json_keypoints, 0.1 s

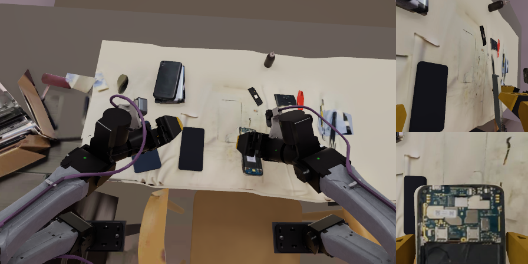R 248 -143 75, 36 52 -77, 3 -84 -55, 71. L 269 85 127, 47 -68 -56, 5 -62 78, 92. Camera 45 4 823, 30 0 -95, 1 -100 0
{"right": {"points": [204.4, -204.8, 167.6, 246.7, -104.6, 99.7, 249.6, -180.6, 50.0]}, "left": {"points": [212.0, 166.0, 194.7, 271.6, 50.2, 170.9, 265.6, 119.4, 82.9]}}

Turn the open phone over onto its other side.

{"right": {"points": [225.0, -194.9, 186.2, 276.7, -86.9, 147.2, 280.9, -136.8, 89.6]}, "left": {"points": [218.1, 163.4, 187.7, 278.4, 45.3, 187.8, 275.5, 97.7, 87.8]}}
